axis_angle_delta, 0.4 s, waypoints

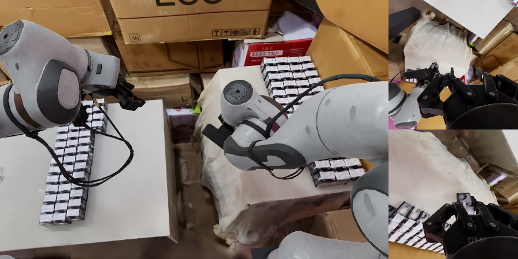R 448 -202 290, 13 -15 -98, 71 70 -1, 32. L 483 106 519, 22 -42 -88, 87 49 -2, 59. Camera 71 -22 1136, 43 -4 -90, -8 -100 0

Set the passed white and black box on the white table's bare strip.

right position: -0.8 3.8 0.1; rotation: 0.01 0.00 1.00 16.8; gripper: 0.0
left position: 1.6 -4.7 -3.9; rotation: -0.04 -0.01 -1.00 21.7; gripper: 6.0
